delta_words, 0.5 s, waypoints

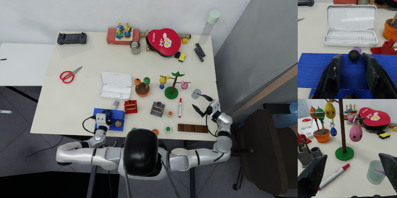R 279 853 313, -67 17 73, 74 1 67, 82. L -241 903 265, 9 31 95, 100 -1 -10, 31. Camera 1004, 0 94 35, 100 0 0

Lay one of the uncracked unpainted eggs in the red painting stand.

R right 0 open 1 L up 8 near 12 tipaway 1 cw 1 open 1
